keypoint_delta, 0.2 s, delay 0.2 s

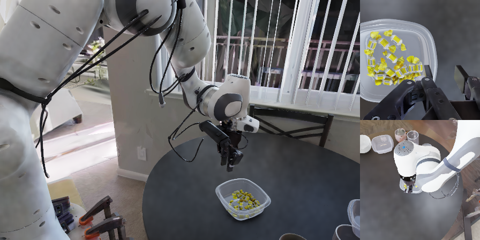R 185 529 751, -1 100 0, -40 -1 92, 36. Camera 660, 1 42 91, 100 -2 0

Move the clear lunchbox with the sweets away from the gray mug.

R515511500502500504504501495
